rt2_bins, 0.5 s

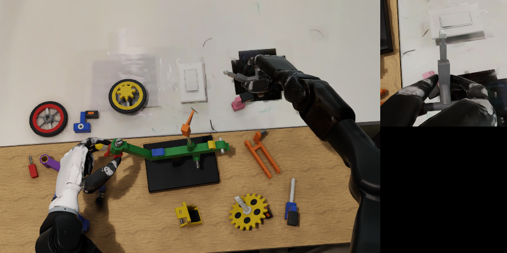R 628 -169 91, 7 59 -81, 98 -18 -5, 13, tips 14 92 167, 13 124 187, 6 91 124, -8 97 116, -31 110 118. L 453 138 184, 40 -81 -42, 91 41 6, 32, tips -12 95 163, -12 149 170, -3 110 116, 11 112 111, 35 114 109. Camera 139 15 1118, 35 -4 -94, -12 -99 0

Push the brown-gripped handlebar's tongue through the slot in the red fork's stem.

0 125 173 149 108 128 153 255 128 128 128 128 128 128 128 128 128 128 128 128 128 128 128 128 128 128 128 128 128 255 128 128 128 128 128 128 128 128 128 128 128 128 128 128 128
